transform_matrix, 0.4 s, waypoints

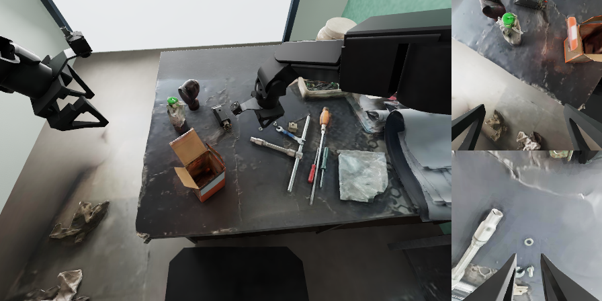R 618 -84 41, 0 -1 -100, 97 24 0, 28. L 500 299 244, 24 -34 -91, -82 -57 0, 91. Base. Camera 217 27 548, 50 1 -86, 0 -100 -2
right matrix: -0.242 0.970 0.004 0.618 0.970 0.242 -0.006 -0.084 -0.007 0.003 -1.000 0.041; gripper: 0.028
left matrix: 0.521 -0.820 0.240 0.500 -0.745 -0.573 -0.342 0.299 0.418 0.000 -0.909 0.244; gripper: 0.091
base: 0.000 0.000 0.000

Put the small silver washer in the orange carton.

right matrix: -0.254 0.967 -0.005 0.614 0.967 0.254 0.009 -0.078 0.010 -0.003 -1.000 0.040; gripper: 0.029
left matrix: 0.521 -0.820 0.239 0.500 -0.745 -0.573 -0.342 0.299 0.418 0.000 -0.909 0.244; gripper: 0.092
